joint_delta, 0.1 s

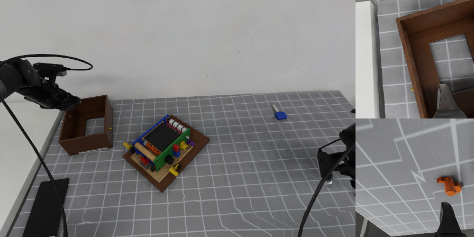R joints -8 100 -42 -40 46 -53, 229 -441 62, -13 -47 -87, 96 -28 1, 31. L joints 13 108 -82 -2 43 17, 451 401 167, 44 6 -90, -8 -99 -10, 25. Camera 11 38 597, 66 2 -75, 0 -100 -3

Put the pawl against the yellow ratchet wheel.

R501504503500504498499 L531523534483425467499
